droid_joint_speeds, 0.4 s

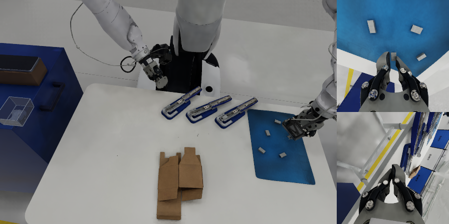R joints 5 -53 -74 -109 -111 35 33, 274 -143 31, 48 61 -63, 38 50 78, 0. L joints 14 -46 -1 -51 41 -48 -34, 489 369 38, 9 -19 -98, -91 -42 0, 10. Camera 926 -90 729, -59 -2 -81, -7 100 3

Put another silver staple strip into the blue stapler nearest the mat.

[0.00, 0.00, 0.00, 0.00, 0.00, 0.00, 0.00, 1.00, -0.09, 0.21, 0.08, -0.74, -0.45, 0.54, -0.46, 1.00]
